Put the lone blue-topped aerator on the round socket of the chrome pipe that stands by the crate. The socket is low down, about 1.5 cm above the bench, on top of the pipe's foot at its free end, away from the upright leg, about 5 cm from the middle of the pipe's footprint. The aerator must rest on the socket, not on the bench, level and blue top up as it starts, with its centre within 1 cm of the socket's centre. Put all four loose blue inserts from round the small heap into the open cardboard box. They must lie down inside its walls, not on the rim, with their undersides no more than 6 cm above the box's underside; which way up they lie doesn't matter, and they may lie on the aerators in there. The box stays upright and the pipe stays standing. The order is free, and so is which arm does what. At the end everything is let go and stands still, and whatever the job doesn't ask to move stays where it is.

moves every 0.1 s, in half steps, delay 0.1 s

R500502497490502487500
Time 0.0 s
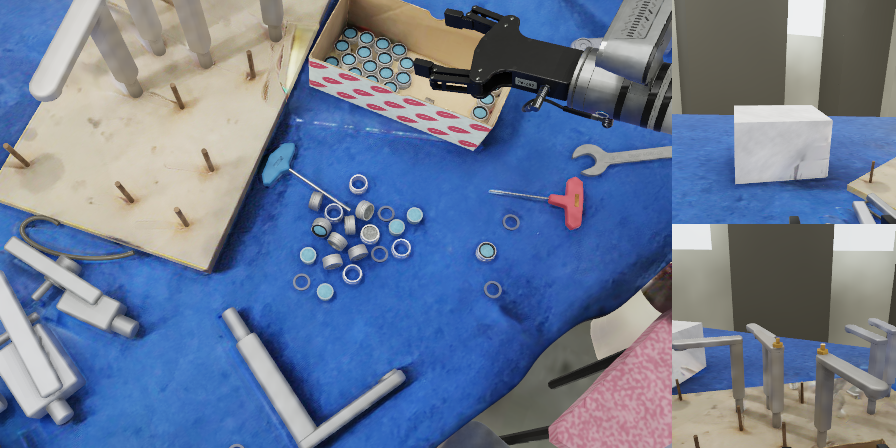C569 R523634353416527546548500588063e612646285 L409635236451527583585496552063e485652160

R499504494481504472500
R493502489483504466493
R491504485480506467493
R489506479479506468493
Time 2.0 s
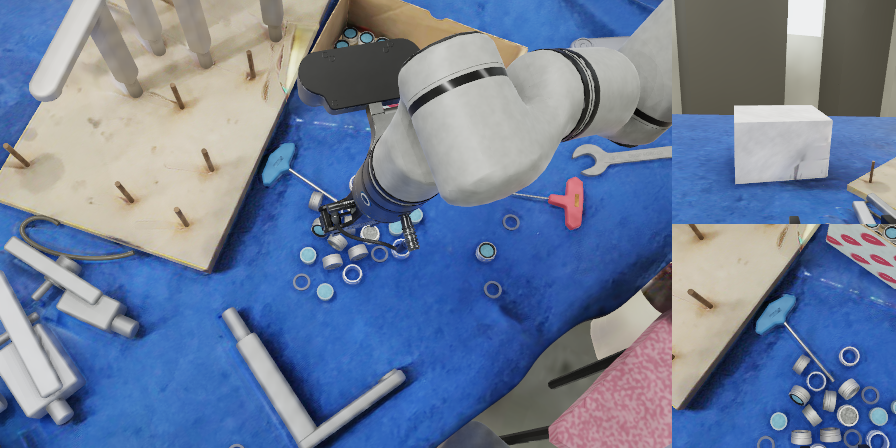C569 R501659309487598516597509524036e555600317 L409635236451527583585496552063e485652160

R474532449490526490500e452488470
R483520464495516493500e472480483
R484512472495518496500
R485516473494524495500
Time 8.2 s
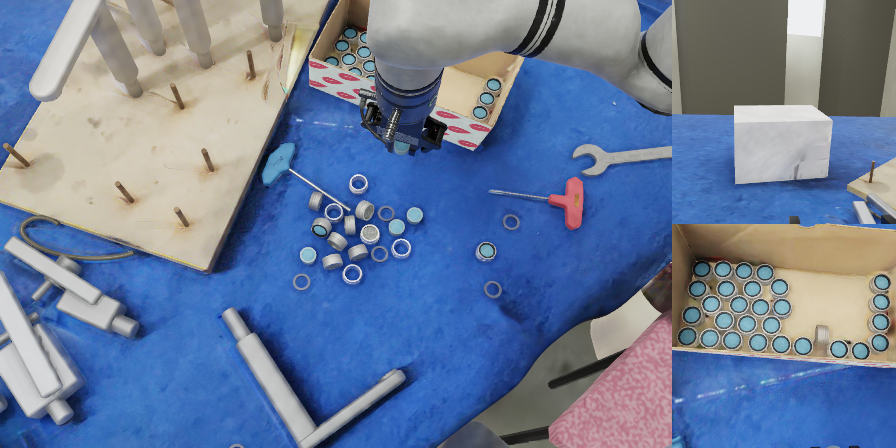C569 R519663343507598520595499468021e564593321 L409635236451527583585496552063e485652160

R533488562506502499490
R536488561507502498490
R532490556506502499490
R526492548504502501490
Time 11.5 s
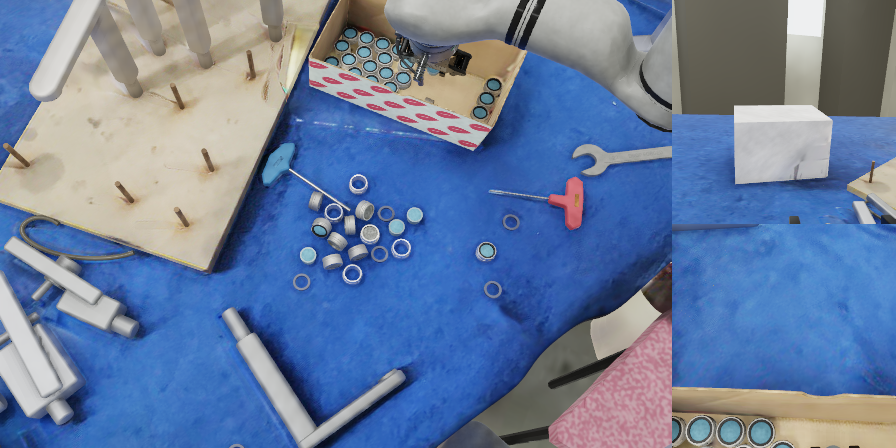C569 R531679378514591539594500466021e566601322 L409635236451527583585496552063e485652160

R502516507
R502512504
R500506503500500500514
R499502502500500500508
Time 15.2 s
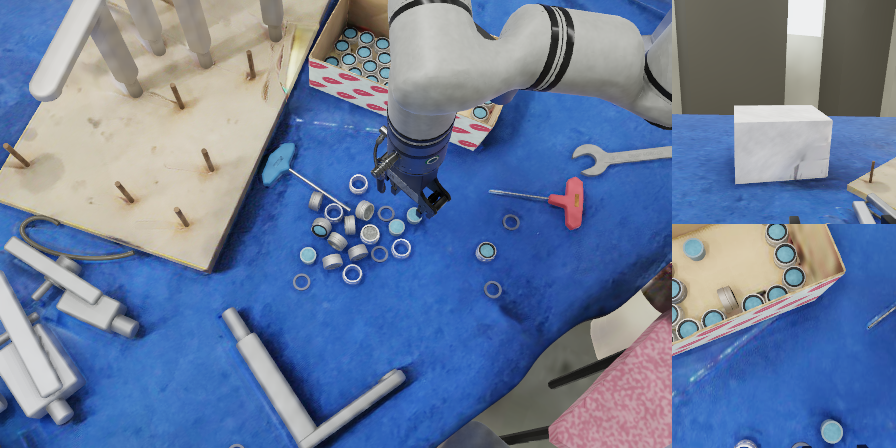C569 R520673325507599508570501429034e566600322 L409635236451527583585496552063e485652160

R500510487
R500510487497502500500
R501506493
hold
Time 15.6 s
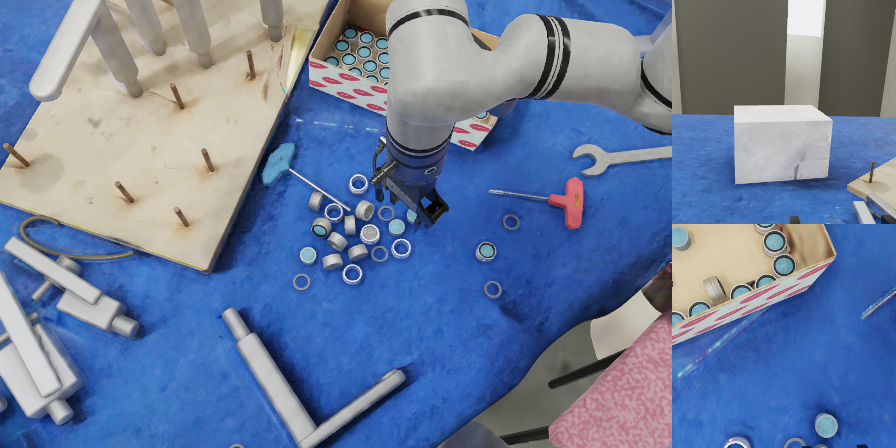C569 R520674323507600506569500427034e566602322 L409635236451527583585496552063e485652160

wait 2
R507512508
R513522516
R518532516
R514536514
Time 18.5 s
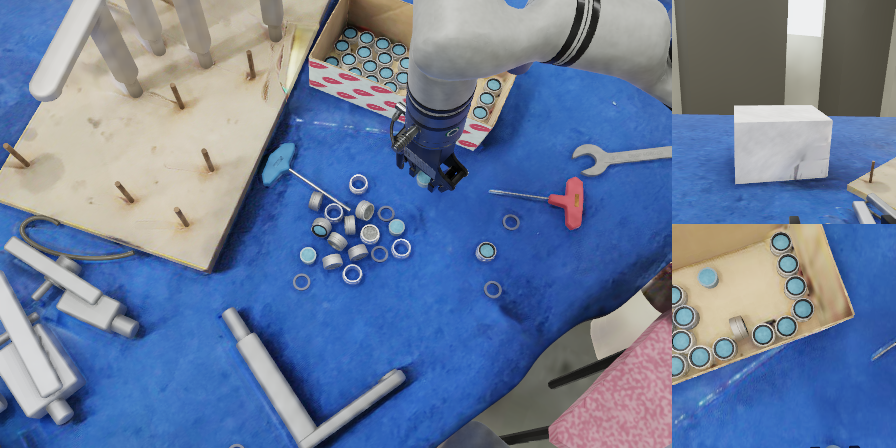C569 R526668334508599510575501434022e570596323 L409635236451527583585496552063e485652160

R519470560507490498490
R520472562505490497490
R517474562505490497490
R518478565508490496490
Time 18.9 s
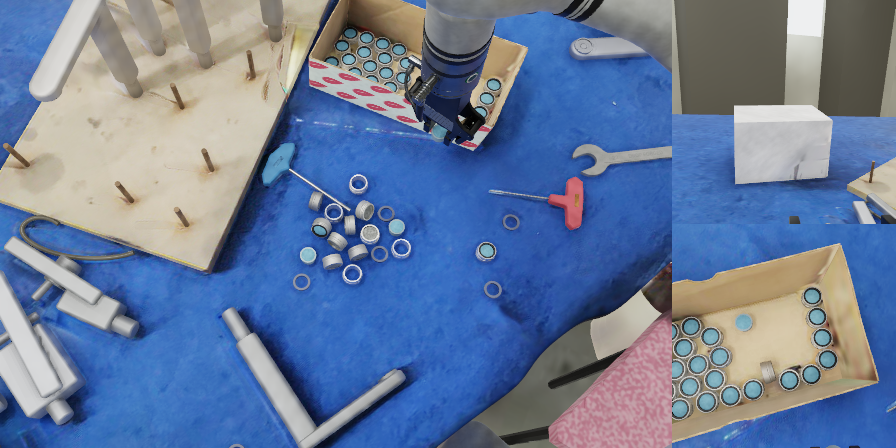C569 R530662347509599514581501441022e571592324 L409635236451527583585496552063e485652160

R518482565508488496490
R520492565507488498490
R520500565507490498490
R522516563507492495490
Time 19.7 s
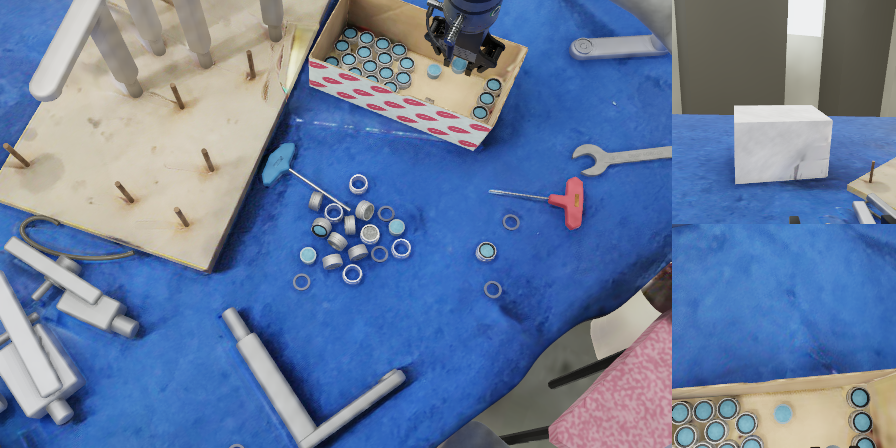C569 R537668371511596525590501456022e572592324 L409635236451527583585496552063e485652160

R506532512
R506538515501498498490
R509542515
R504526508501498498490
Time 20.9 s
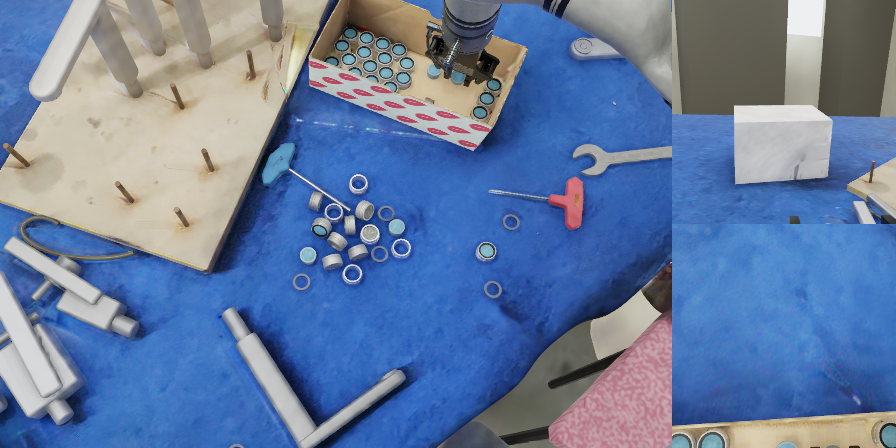C569 R539681375512596526591500458022e572600323 L409635236451527583585496552063e485652160

R502508501500500500514
R502502501500500500508
R502502501500500500505
hold
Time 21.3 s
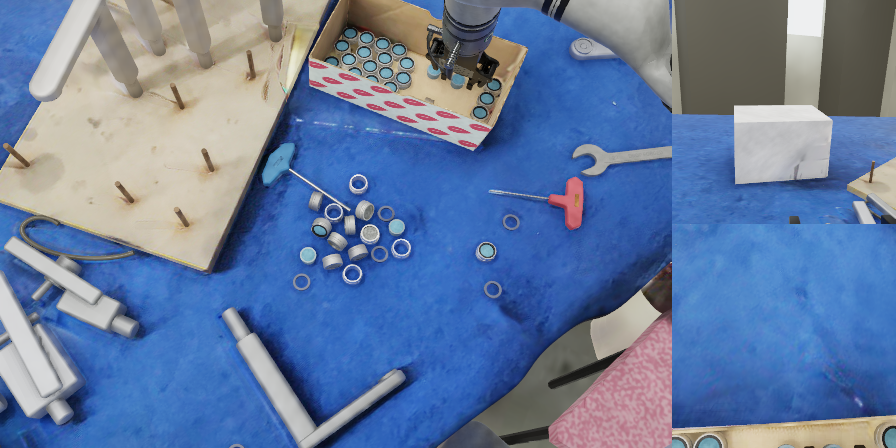C569 R539682375512596526591500458029e572600323 L409635236451527583585496552063e485652160

hold
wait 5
R496472492
R492444484
R481420472498490499500
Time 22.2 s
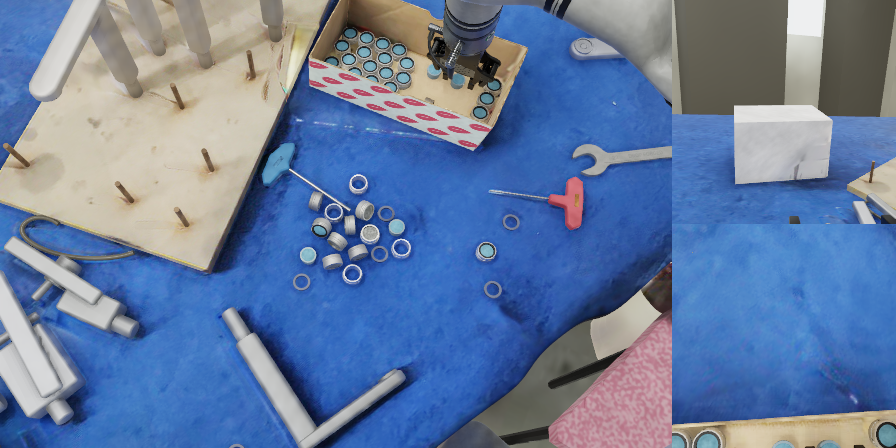C569 R539677374512596525591500458029e572598324 L409635236451527583585496552063e485652160

R475412460496482499500
R469428455494480501500
R471448456494478498500
R467466451494478498500
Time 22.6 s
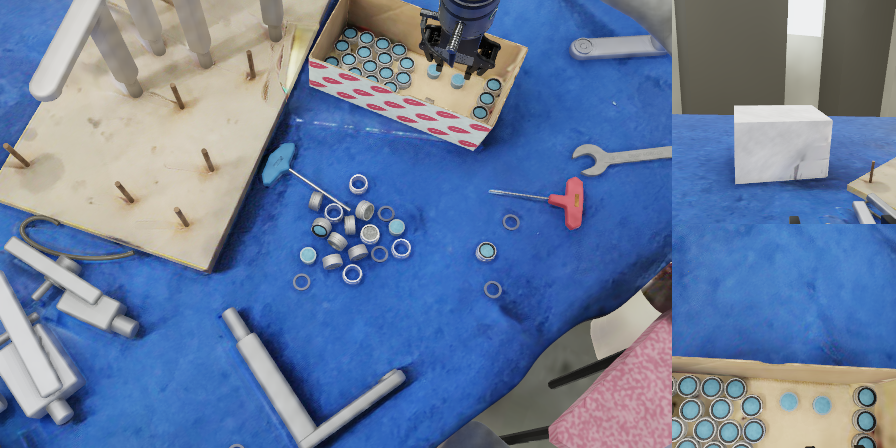C569 R533663365510597523596497472029e572591324 L409635236451527583585496552063e485652160

R462472447494478501500
R462484445493478499506
R461492446494478498506
R457502441496478499500
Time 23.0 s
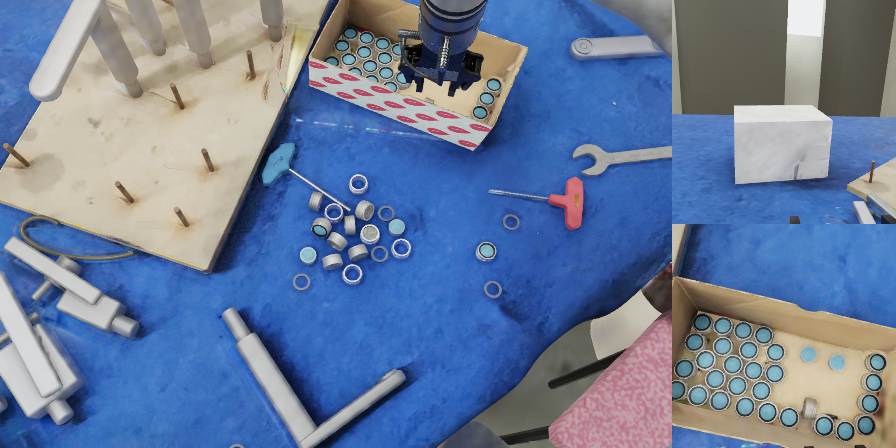C569 R525660354507598520599496487034e568589323 L409635236451527583585496552063e485652160

R457506441494478501500
R461510443493478499500
R461512443494478498500
R459514442496476499500
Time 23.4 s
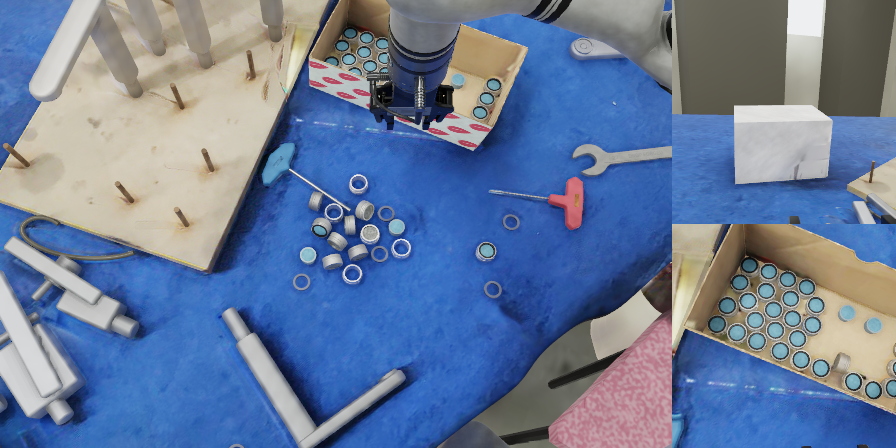C569 R517662343504598517600495503034e564591321 L409635236451527583585496552063e485652160

R459514442494476501500
R459514445494478501500
R459512445494478501500
R459514442494476501500
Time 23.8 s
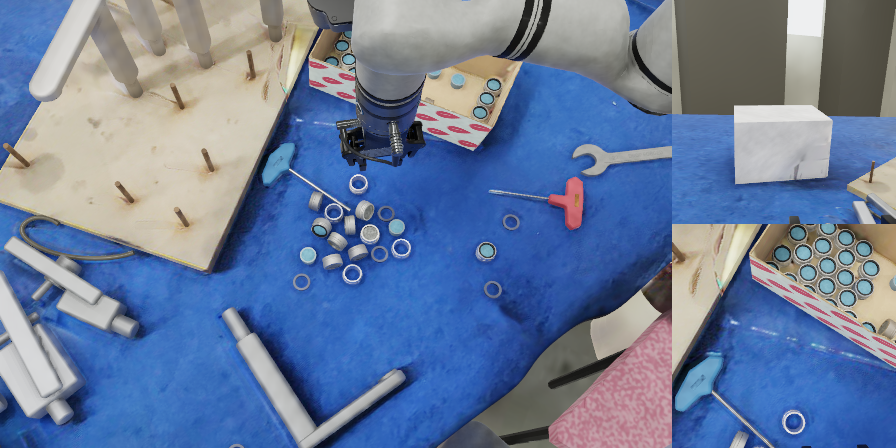C569 R509664332501599514598496519034e558593319 L409635236451527583585496552063e485652160

R458514444497476500500e465520483
R458516444497476500500e466522481
R461516443496478499500
R476510466497488500500
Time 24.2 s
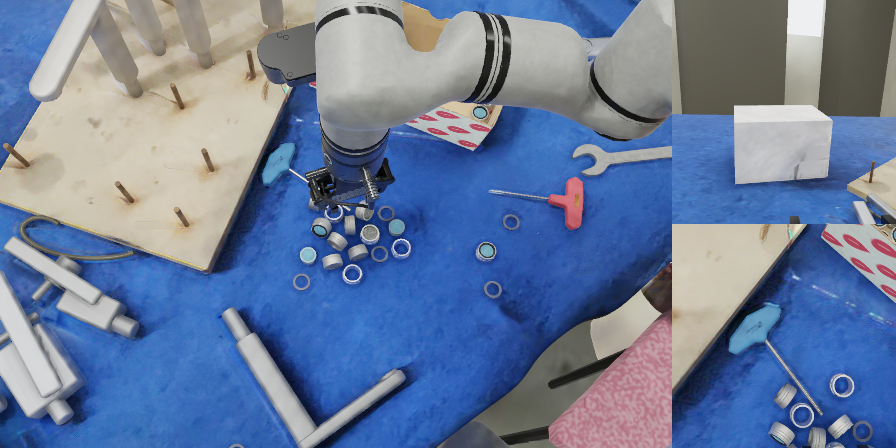C569 R500668320499599511594497535034e552596316 L409635236451527583585496552063e485652160

R478510473499488502500
R478512470499486502500
R476512466497486500500
R485506480499492502500
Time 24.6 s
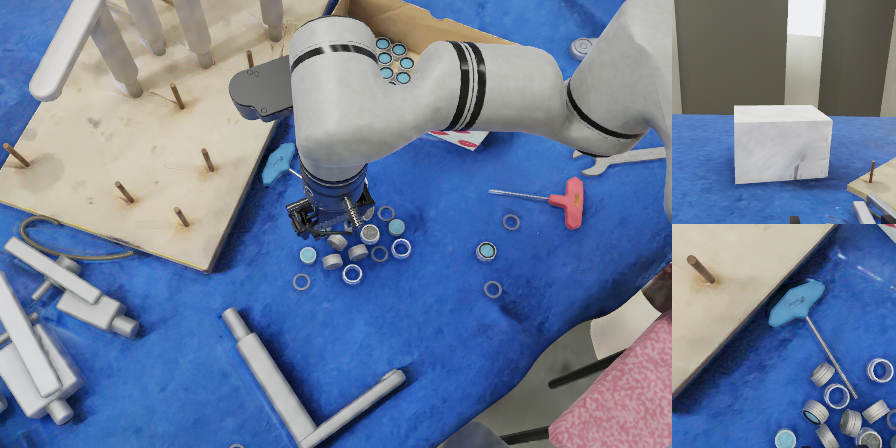C569 R496670314497600509590498543034e549597314 L409635236451527583585496552063e485652160

R488508486499494502500
R490512487500492500500
R490512487500492500500
R490508487
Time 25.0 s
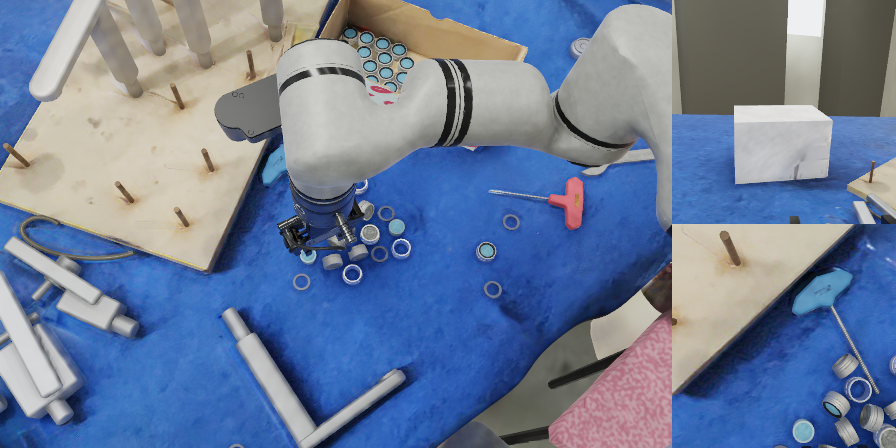C569 R494672312496600508588499548034e547599313 L409635236451527583585496552063e485652160

R492508491500496500500
R492508491499494502500
R492508491499494502500
R493508492
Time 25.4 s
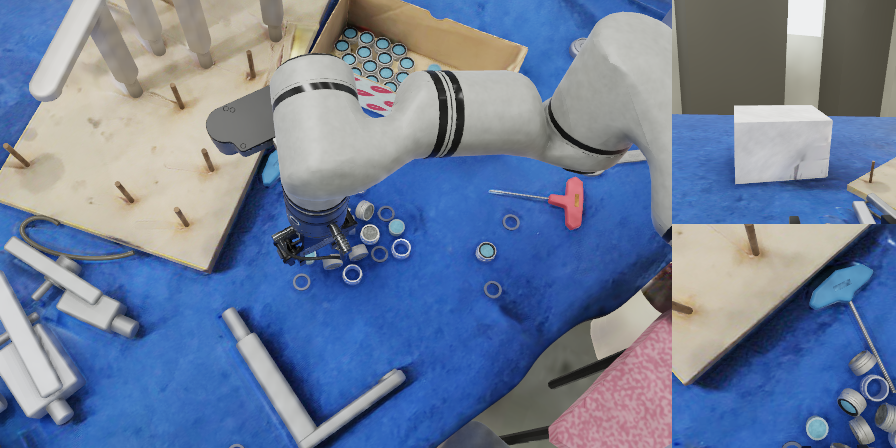C569 R492674310495600508586500551034e546599312 L409635236451527583585496552063e485652160

R497504495
hold
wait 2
R494510508
R488522516
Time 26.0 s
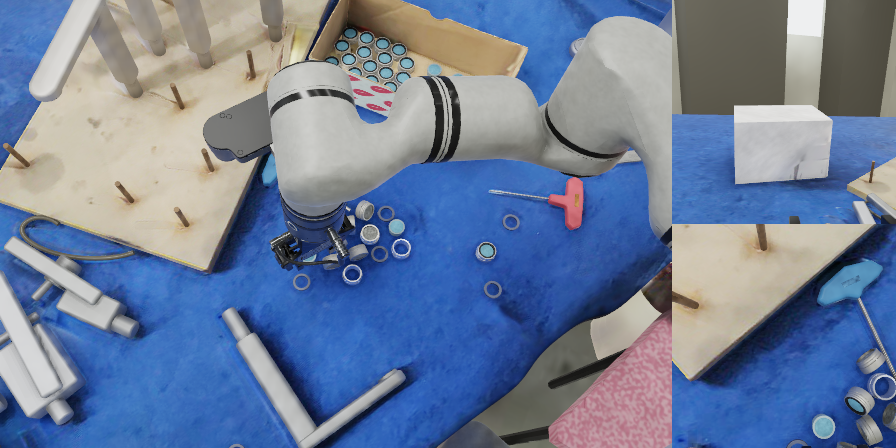C569 R491675310495600507586500552034e546600311 L409635236451527583585496552063e485652160

R488532516
R490536510
R495532503
R500526500
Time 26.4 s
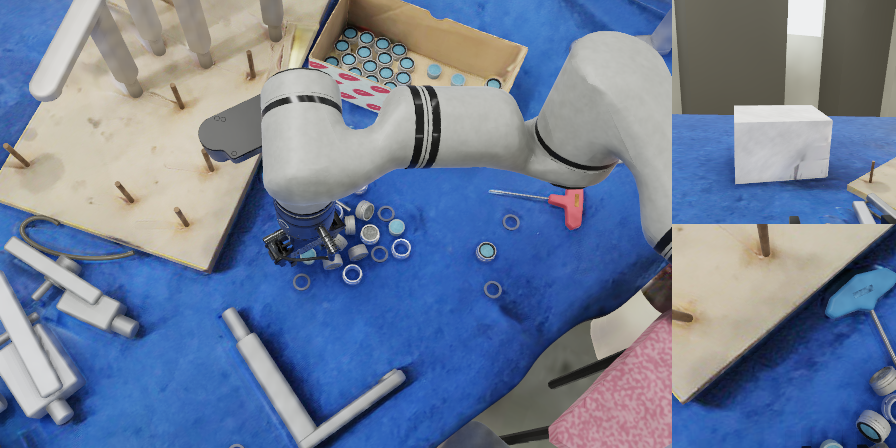C569 R489681312495600508586500552034e545603310 L409635236451527583585496552063e485652160

R501516498
R502510501
R500504500500500500466
R502502501500500500466
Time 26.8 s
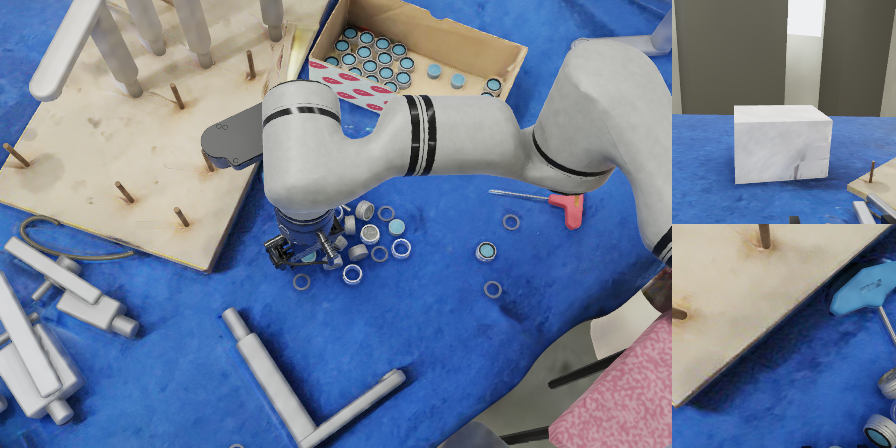C569 R489684312495600508586500552022e545604310 L409635236451527583585496552063e485652160

R502500501500500500479
R500500500500500500479
R500500500500500500479
R500486500
R500472500
R499454502
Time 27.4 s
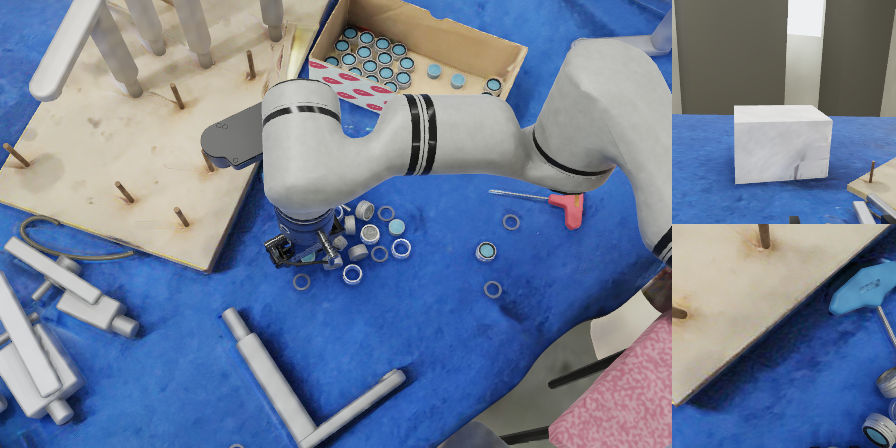C569 R489681312495600508586500552022e545603310 L409635236451527583585496552063e485652160

R502444501
R500464503
R500488503
hold
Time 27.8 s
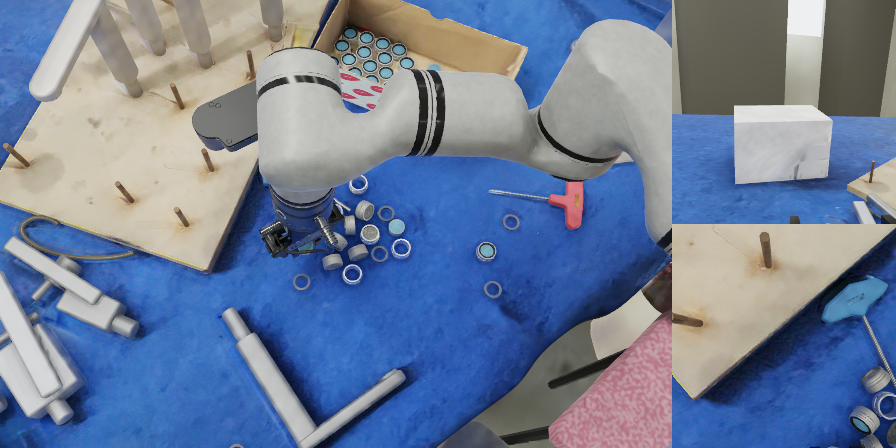C569 R489674312495600508586500552022e544598310 L409635236451527583585496552063e485652160

hold
R503470502501508498490
R505442507502516497490
R514422524507522498490
R526414538508526499490
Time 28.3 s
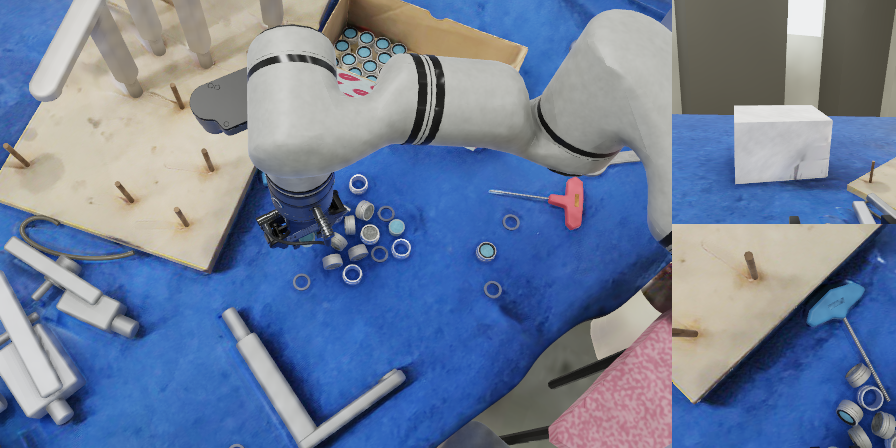C569 R491662315498599511592497540022e544593310 L409635236451527583585496552063e485652160

R531430548506522499490
R532450546506518499490
R536464548506520499490
R536468551506520499490
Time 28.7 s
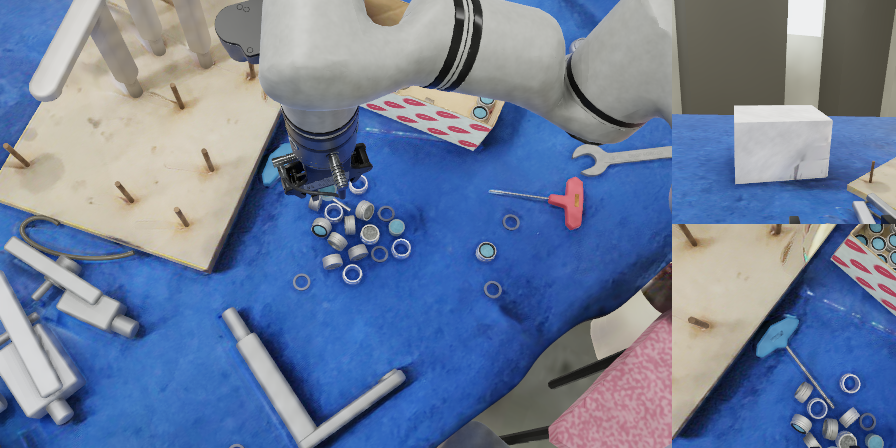C569 R497653323500599515596496528022e547587312 L409635236451527583585496552063e485652160

R541474555506520499490
R539478557506518499490
R541482558506518499490
R543484559507520501490
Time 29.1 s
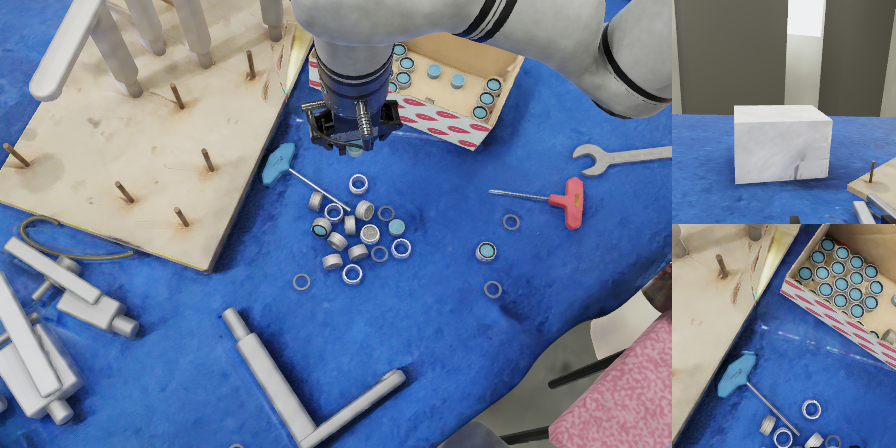C569 R505648334503598518599495515022e552584315 L409635236451527583585496552063e485652160

R544490560507520501490
R543494559506520499490
R541504561507520501490
R540510559506520502490e532498515
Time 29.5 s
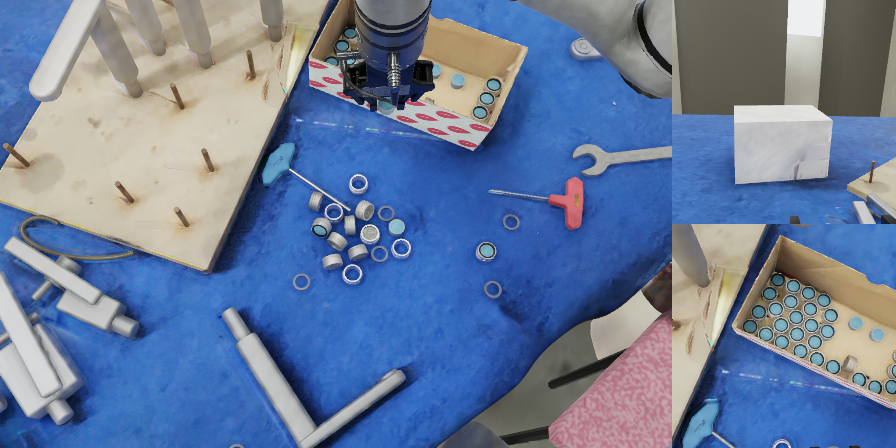C569 R514647347505597522600495500022e557583318 L409635236451527583585496552063e485652160

R538522558506518502490
R533528554506518502490
R532538550507518501490
R528544548507520501490
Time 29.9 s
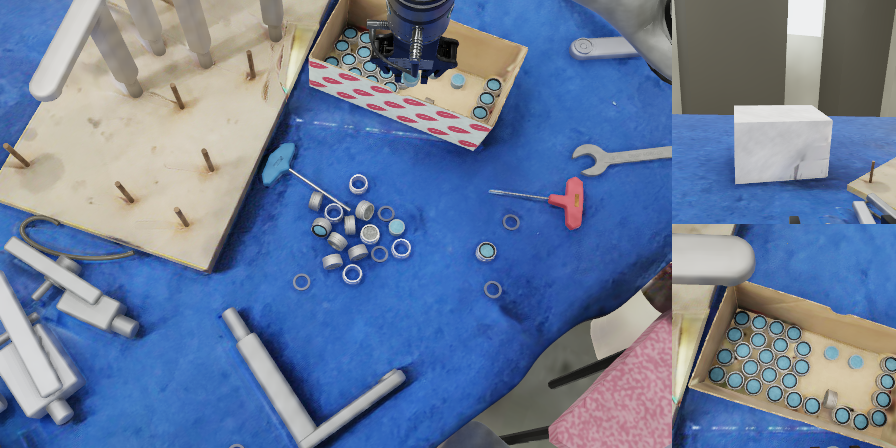C569 R521653358507596526599496487022e562585320 L409635236451527583585496552063e485652160

R525552543507518501490
R521558537506518502490
R517560534506518502490
R516562531507518501490
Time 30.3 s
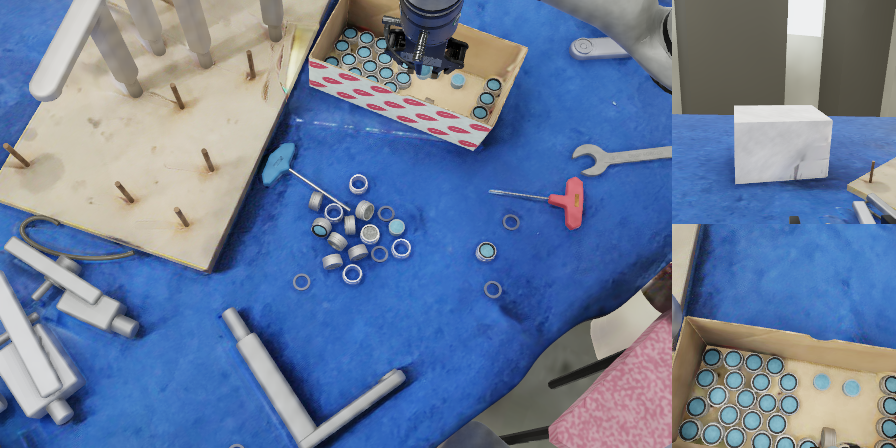C569 R525664366510595529596498473022e565591322 L409635236451527583585496552063e485652160

R508540516504508501490
R506534512502504501490
R505538517
R507542513501504498490
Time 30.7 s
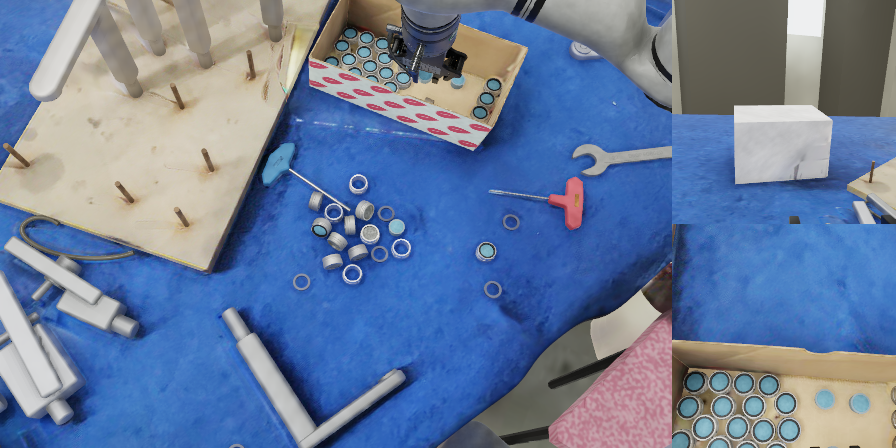C569 R527672370511594531595500468022e565595322 L409635236451527583585496552063e485652160

R504526508
R501520506
R504520508
R503522505
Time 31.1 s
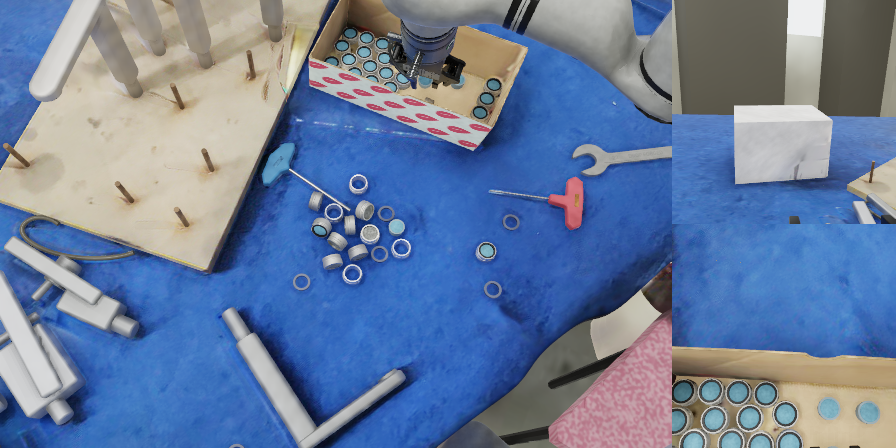C569 R527677371512594531594499467022e564598322 L409635236451527583585496552063e485652160

R503518505
R502516504
R503516505
R501516506
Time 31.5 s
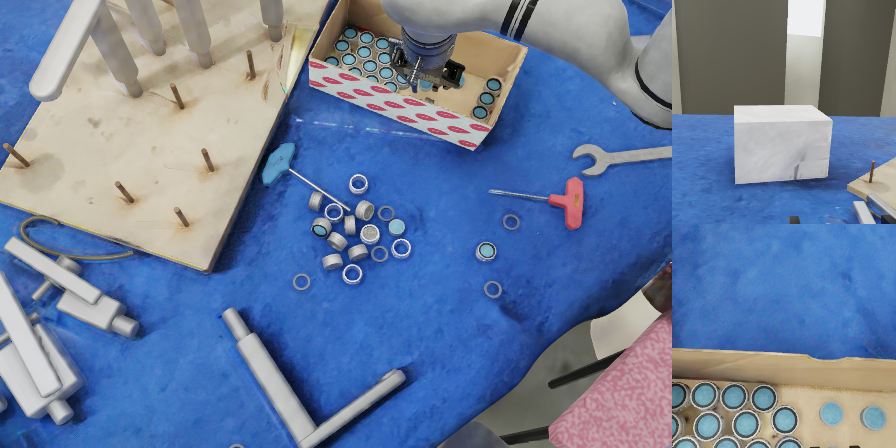C569 R528680372512594531594499467022e564600321 L409635236451527583585496552063e485652160

R502514504
R500508503502500501514
R502502501502500501507
R502500501500500500505
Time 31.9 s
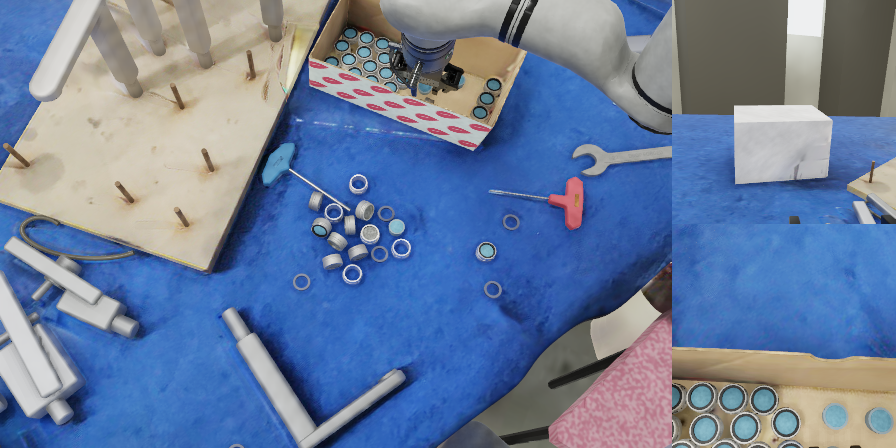C569 R528682373511594532594500467030e564601321 L409635236451527583585496552063e485652160

hold
hold
hold
hold
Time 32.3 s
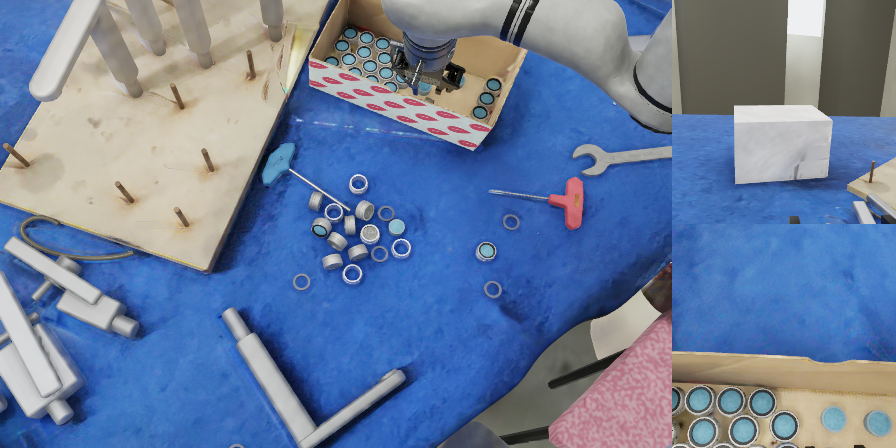C569 R528682373512594531594500466029e565599322 L409635236451527583585496552063e485652160

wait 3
R496472492
R494446482
R488416473499500502500
R490404464496502502500
R486400456495502503500
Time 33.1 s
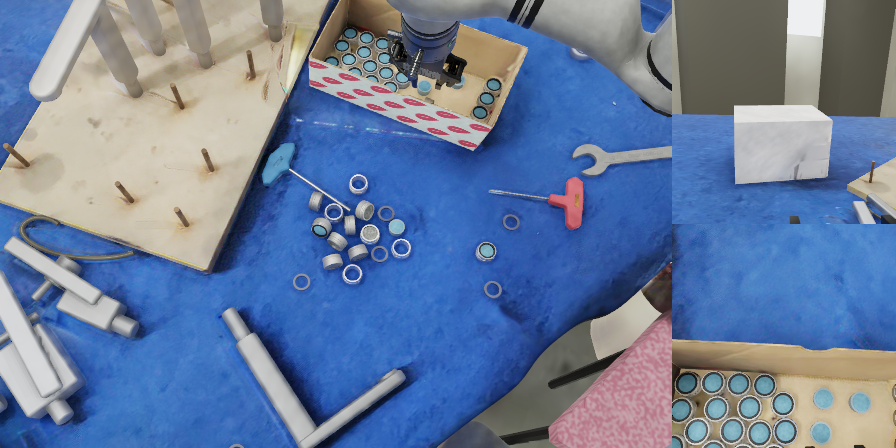C569 R526667367511595529594500466029e564593322 L409635236451527583585496552063e485652160

R487402452495502503500
R485412445493500502505
R485422442493500502505
R485440442496502502500
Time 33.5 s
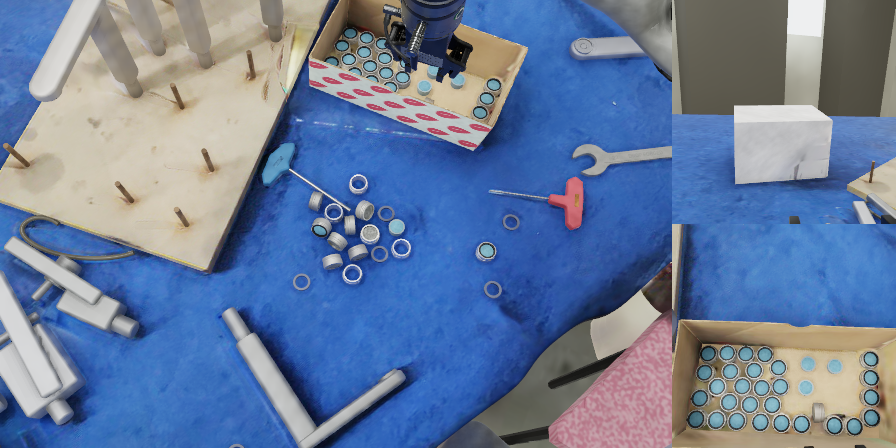C569 R523649355509597524594500465033e563584320 L409635236451527583585496552063e485652160

R489452446496502502500
R489464443
R489470440496500502500
R487482436493500502500
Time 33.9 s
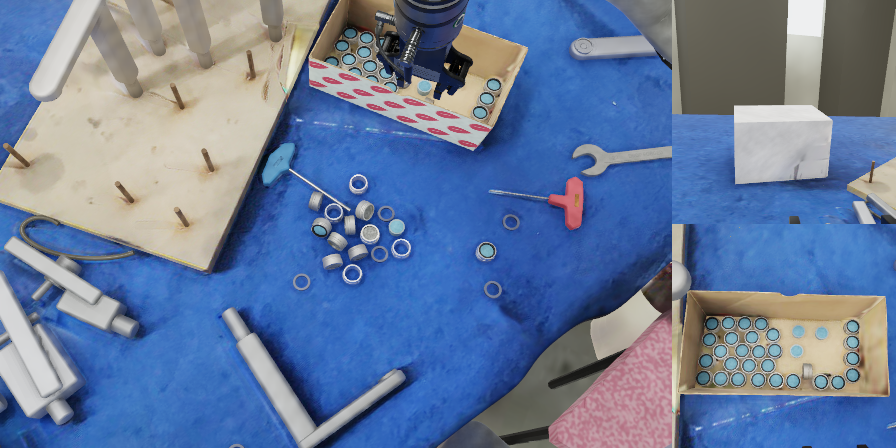C569 R520641343508597521593501464034e561580319 L409635236451527583585496552063e485652160

R490488436
R489502433494500501500e498486496
R488510434e500486497
R489524443496500502500
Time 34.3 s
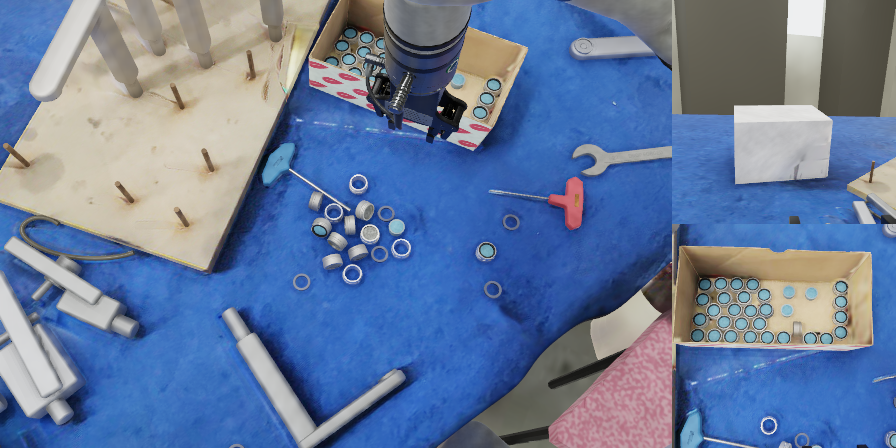C569 R517641329507598518593500462034e560579318 L409635236451527583585496552063e485652160

R490538449496498502500
R495554458493498502500
R496560466493500502500
R499566479e511522509
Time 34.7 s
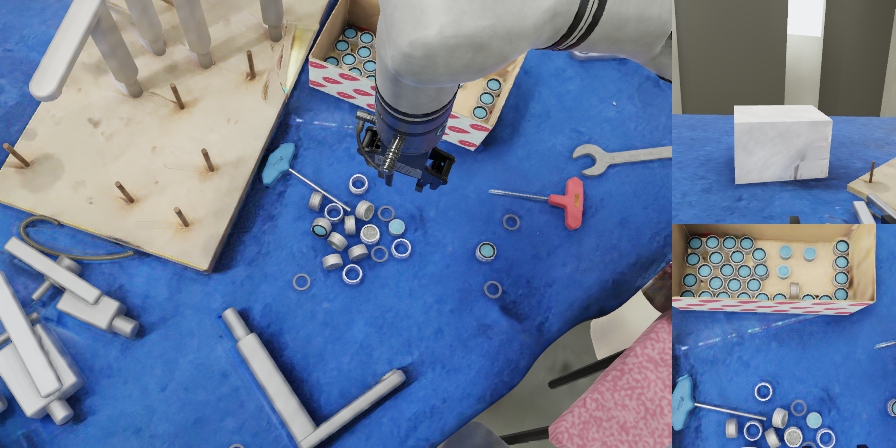C569 R516651320505599514593501462034e560583319 L409635236451527583585496552063e485652160

R500570484494500501500e511524509
R502562491493502502500
R504554498
R501544498
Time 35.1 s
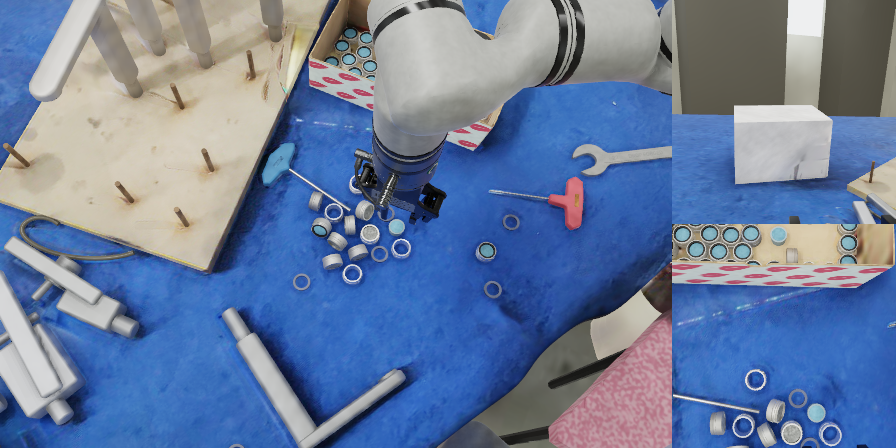C569 R515664318504599511592500462034e562588321 L409635236451527583585496552063e485652160

R501524498
R502520501497500500500
R500522503
R503522502
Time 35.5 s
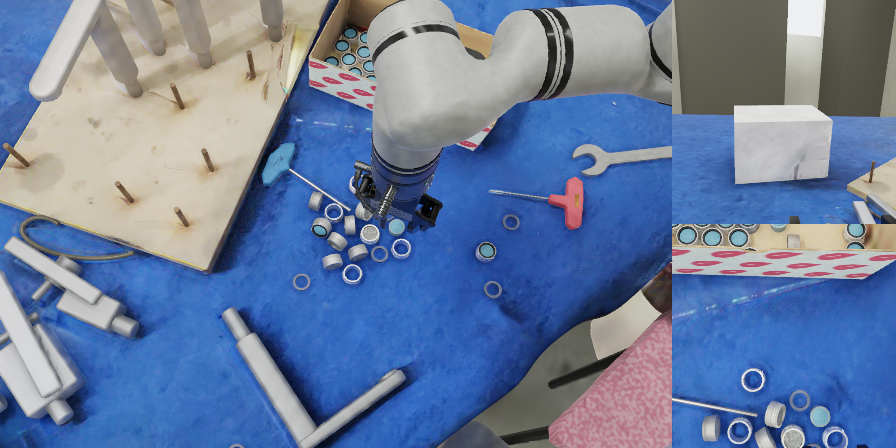C569 R515669318504599509592500462034e563592321 L409635236451527583585496552063e485652160

R502518501
R502516501499500502500
R502516501
R503516502
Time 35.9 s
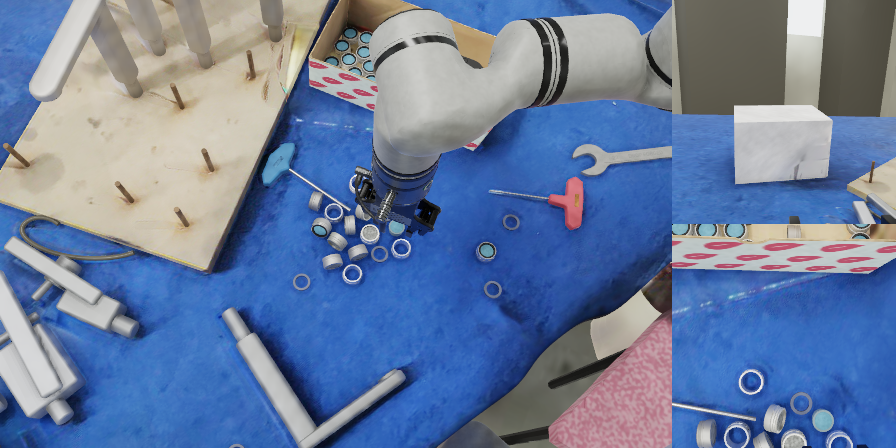C569 R515672318503600509592500462034e563594321 L409635236451527583585496552063e485652160

R502516501
R503510500
R500504500
hold
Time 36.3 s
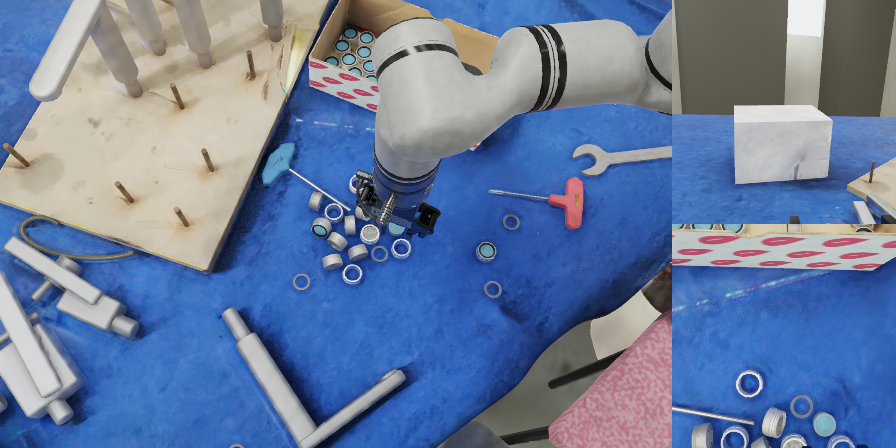C569 R516674318503600509592500462034e564595322 L409635236451527583585496552063e485652160

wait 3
R506510512498504499500
R510520523498508499500
R511530524500512500500
R508536519500512500500
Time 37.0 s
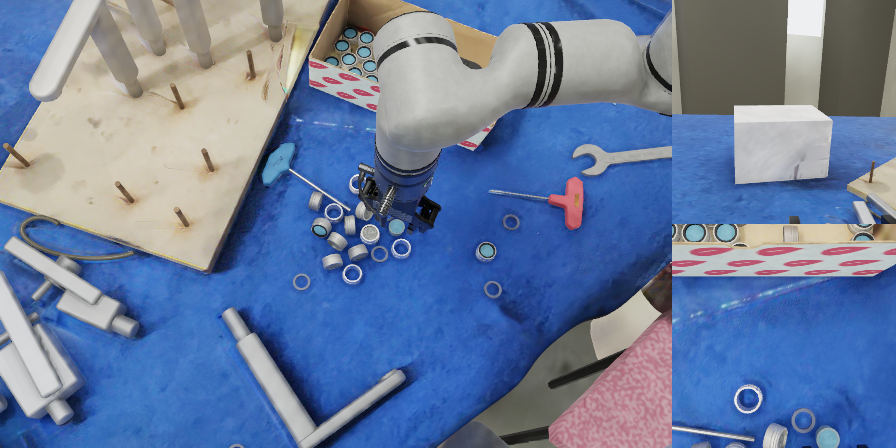C569 R517677322504600508590500457034e565597322 L409635236451527583585496552063e485652160

R505532509500506500500
R502526501
R501516498
R501510498
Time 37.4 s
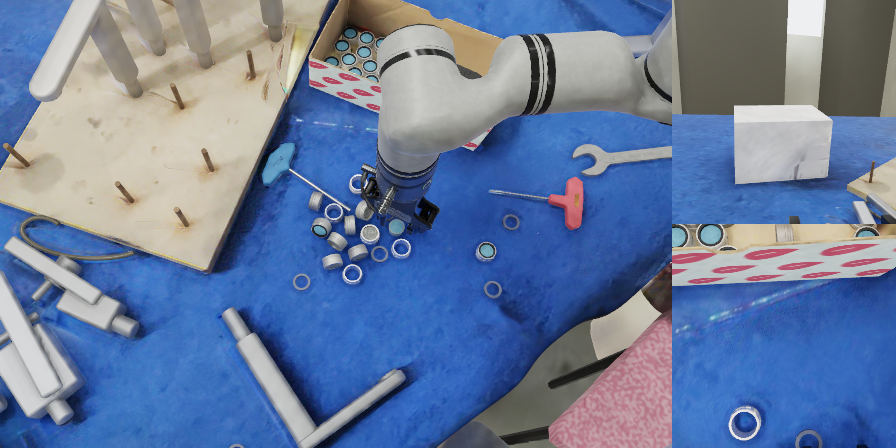C569 R517683323504600508589500455034e566599322 L409635236451527583585496552063e485652160

R501506498500500500466
R501502498500500500466
R500500500500500500479
R502500501500500500479
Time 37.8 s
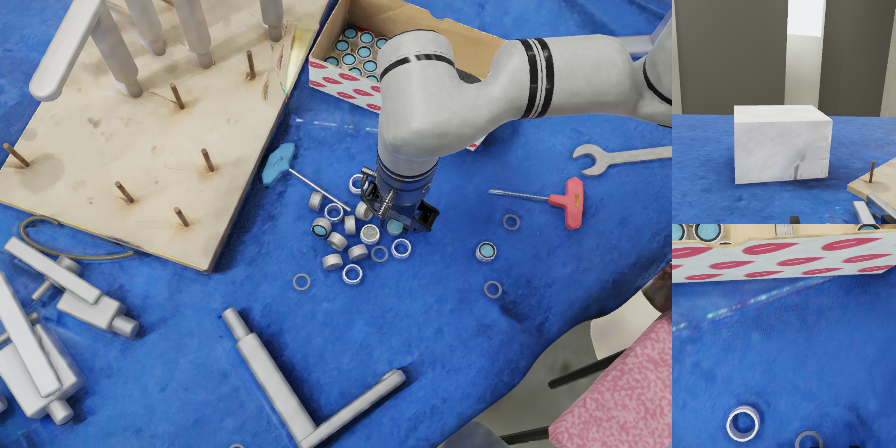C569 R517683323504600508589500455022e566599322 L409635236451527583585496552063e485652160

R502500501500500500479
R500486500
R500472500
R500454500
R503444500
R502464501
